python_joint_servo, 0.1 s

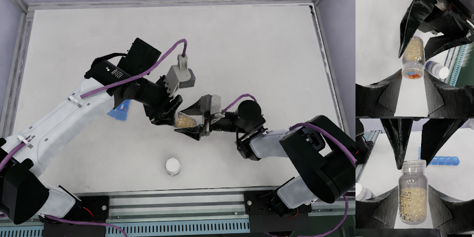R joints 30 100 22 77 -53 0, 236 -13 103, 12 99 -1, 99 -12 -2, 48. L joints -37 98 80 -47 37 22, 243 11 143, -9 -68 -73, -90 -25 35, 40. Camera 30 1 795, 30 -1 -95, -3 -100 0
right.servo_j([0.525, 1.749, 0.388, 1.343, -0.921, 0.000])
right.gripper.move(0.048)
left.servo_j([-0.642, 1.712, 1.396, -0.819, 0.652, 0.382])
left.gripper.move(0.040)

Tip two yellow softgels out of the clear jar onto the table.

right.servo_j([0.518, 1.749, 0.386, 1.345, -0.924, -0.007])
right.gripper.move(0.030)
left.servo_j([-0.596, 1.755, 1.404, -0.817, 0.694, 0.004])
left.gripper.move(0.028)
